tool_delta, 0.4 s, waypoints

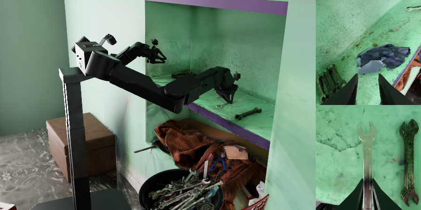R 356 569 1618, 34 90 27, 63 -1 -77, 14. L 36 455 2027, 92 39 -10, -25 35 -90, 33. Camera 626, 0 34 94, 100 0 0

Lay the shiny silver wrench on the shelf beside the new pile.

R514508530500500501486 L500500500500500500501
